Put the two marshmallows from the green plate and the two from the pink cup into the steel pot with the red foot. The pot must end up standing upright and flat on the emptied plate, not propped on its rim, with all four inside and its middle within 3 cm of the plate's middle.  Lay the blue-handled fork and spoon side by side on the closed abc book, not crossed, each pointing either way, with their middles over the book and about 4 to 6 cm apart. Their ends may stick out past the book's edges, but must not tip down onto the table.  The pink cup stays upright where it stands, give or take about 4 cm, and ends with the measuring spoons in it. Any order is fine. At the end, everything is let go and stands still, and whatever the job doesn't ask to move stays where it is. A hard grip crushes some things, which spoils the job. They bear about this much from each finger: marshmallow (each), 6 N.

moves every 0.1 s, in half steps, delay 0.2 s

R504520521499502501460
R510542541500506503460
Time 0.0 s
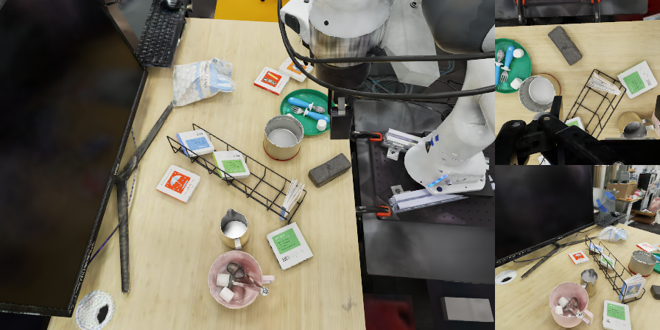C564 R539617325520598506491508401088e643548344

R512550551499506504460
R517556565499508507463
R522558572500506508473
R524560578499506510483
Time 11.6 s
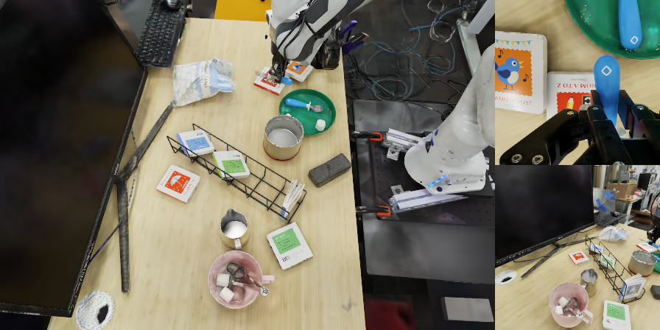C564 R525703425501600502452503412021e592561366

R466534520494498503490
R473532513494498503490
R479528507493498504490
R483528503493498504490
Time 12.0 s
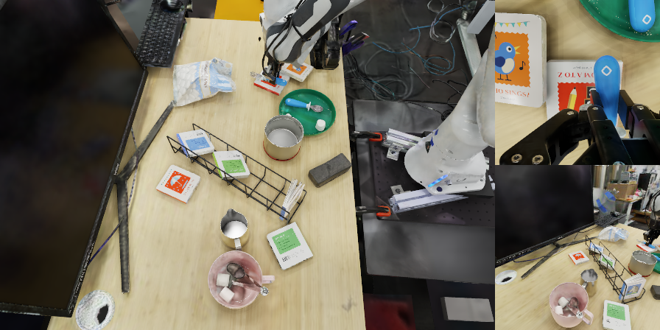C564 R522707429502600502451503413021e587565368

R484528501494496506490
R484526501494496506490
R483526503496498507490
R482522504496498507514
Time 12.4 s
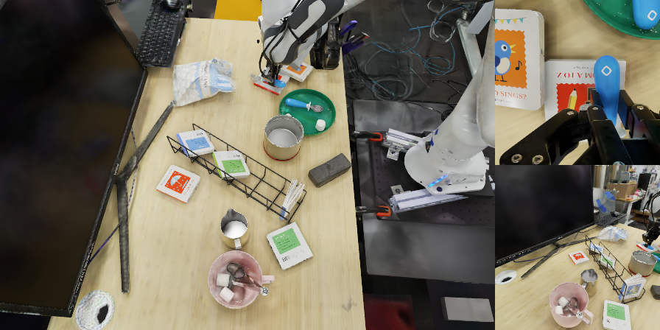C564 R522710429503600501451503413021e585567370

R483518506497498506512
R483514506497498506512
R483512506497498506505
R484510504497498506500
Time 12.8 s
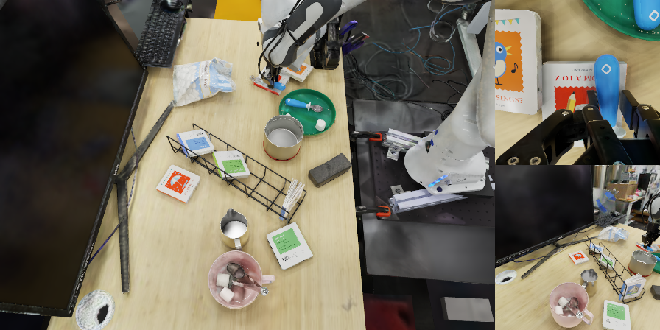C564 R521712429503600501451502413031e584568370

R484510504497498506500
R487510504497498506500
R492508503
R496506501
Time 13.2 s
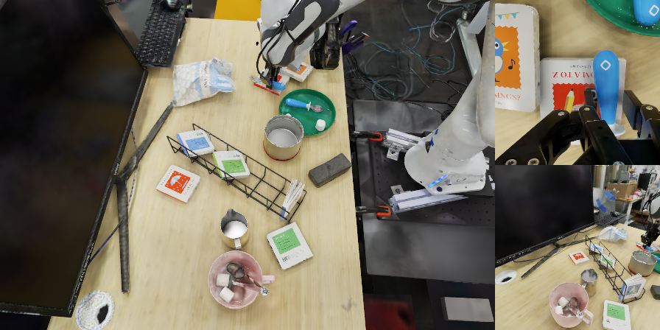C564 R520713429502600500452501413034e583568371

R497502500
hold
hold
hold
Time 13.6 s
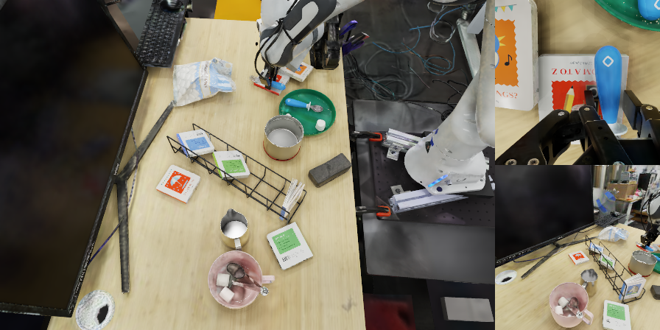C564 R519714429500600499452500412034e583569372

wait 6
R508466494500498500500
R516434487500496500500
R548412463500490500500
R582400437500486497500
R604416420499484496500
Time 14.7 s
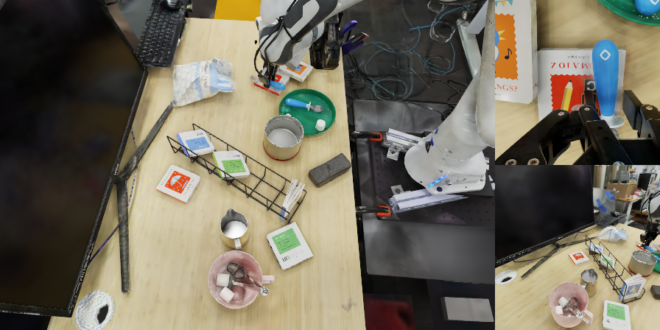C564 R518711429499600500453499412034e585567371

R607436418499486496500
R600456425499488496500
R586468439501490496500
R562478457503492497500
